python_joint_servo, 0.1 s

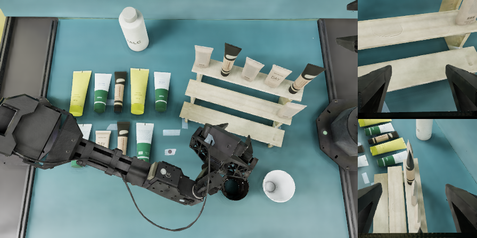R joints -24 -54 27 0 58 0, 90 -254 404, 33 80 -50, 92 -39 0, 62. L joints -21 39 -17 68 66 -113, -23 -122 126, 72 -52 -47, -52 -84 13, 54. Camera -173 -2 778, 27 3 -96, 2 -100 -3
right.servo_j([-0.418, -0.950, 0.469, 0.003, 1.009, 0.003])
right.gripper.move(0.062)
left.servo_j([-0.367, 0.688, -0.291, 1.193, 1.144, -1.965])
left.gripper.move(0.054)

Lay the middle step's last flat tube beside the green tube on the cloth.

left.servo_j([-0.359, 0.806, -0.467, 1.394, 1.155, -1.926])
left.gripper.move(0.055)
